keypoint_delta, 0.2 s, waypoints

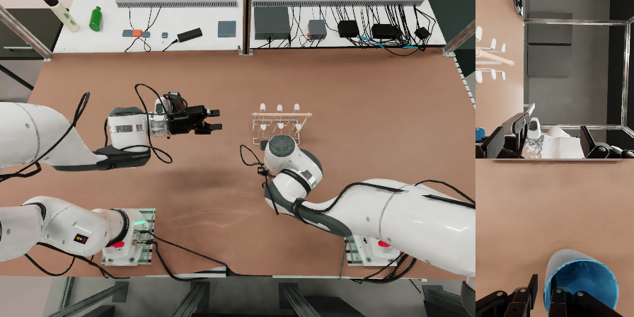R 139 850 213, 9 100 2, 99 -9 -7, 20. L -67 614 350, 100 0 7, 0 -100 1, 88. Camera 937, -2 95 32, 100 2 0

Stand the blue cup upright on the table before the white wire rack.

R493466501451502500533500502 L500500499501495500500504501
